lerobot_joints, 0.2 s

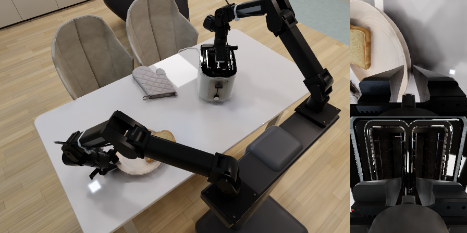R joints 1 142 116 -61 2 -136, 481 -242 164, 0 -1 -100, -69 -73 1, 25. L joints 31 172 134 -71 28 42, 395 426 25, -5 -51 -86, 6 86 -51, 18. Camera -118 551 911, 48 -41 -77, -65 -76 -1
{"right_j1.pos": 1.5, "right_j2.pos": 142.3, "right_j3.pos": 116.2, "right_j4.pos": -60.6, "right_j5.pos": 1.7, "right_j6.pos": -135.6, "right_grip.pos": 30, "left_j1.pos": 31.1, "left_j2.pos": 172.4, "left_j3.pos": 134.2, "left_j4.pos": -70.8, "left_j5.pos": 28.4, "left_j6.pos": 42.3, "left_grip.pos": 21}

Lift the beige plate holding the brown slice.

{"right_j1.pos": 2.0, "right_j2.pos": 140.9, "right_j3.pos": 116.7, "right_j4.pos": -62.5, "right_j5.pos": 1.6, "right_j6.pos": -134.4, "right_grip.pos": 0, "left_j1.pos": 31.1, "left_j2.pos": 172.4, "left_j3.pos": 134.2, "left_j4.pos": -70.7, "left_j5.pos": 28.4, "left_j6.pos": 42.2, "left_grip.pos": 20}
